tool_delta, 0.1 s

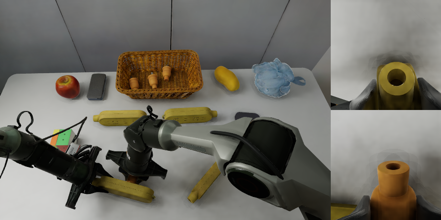R -88 657 210, -18 98 -11, 95 14 -29, 29. L -170 661 187, 60 79 -13, 29 -6 96, 31. Camera 687, 0 83 55, 100 0 0

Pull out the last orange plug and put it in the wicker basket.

R517496490503502501471 L494484499505499504469
